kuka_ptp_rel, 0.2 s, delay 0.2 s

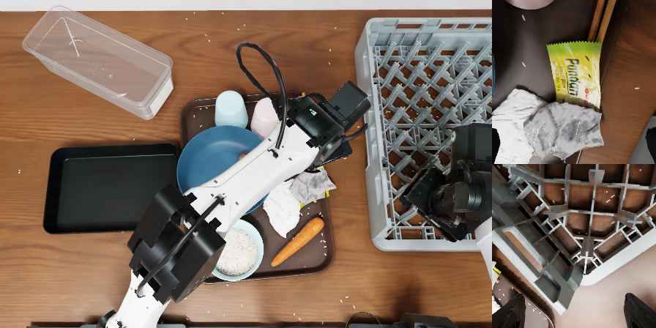R joints -3 70 59 -67 0 36, 228 -270 160, 20 -2 -98, -65 -75 -12, 61. L joints -47 124 108 -61 -5 -68, 342 -82 110, 22 -9 -97, 34 -92 17, 90. Camera 49 30 889, 33 1 -94, 0 -100 -1

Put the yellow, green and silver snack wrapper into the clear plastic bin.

R: PTP_REL {A1 -0.19, A2 0.58, A3 0.45, A4 -0.49, A5 -0.07, A6 0.30}
R: GRIP(60.3)
L: PTP_REL {A1 -0.08, A2 1.54, A3 2.42, A4 -1.40, A5 0.38, A6 -0.37}
L: GRIP(89.2)
